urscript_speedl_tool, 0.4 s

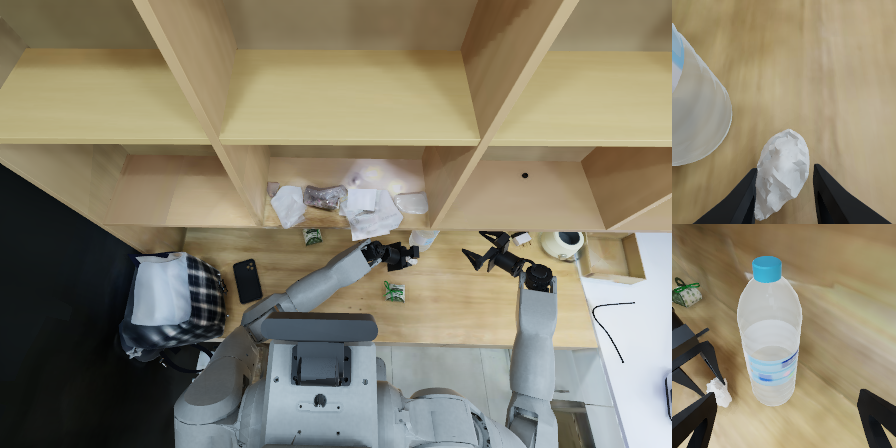R 439 1033 412, -65 34 68, 72 -1 69, 89. L 260 1227 416, 73 68 6, 0 9 -100, 33. Camera 1280, -1 91 42, 100 1 0

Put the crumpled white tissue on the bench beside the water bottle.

speedl(in_tool([0.000, 0.000, 0.000, 0.00, 0.00, 0.00]), a=5) # right
rq_move(0) # right
speedl(in_tool([0.022, 0.035, 0.090, -0.12, -0.05, 0.10]), a=5) # left
rq_move(230) # left
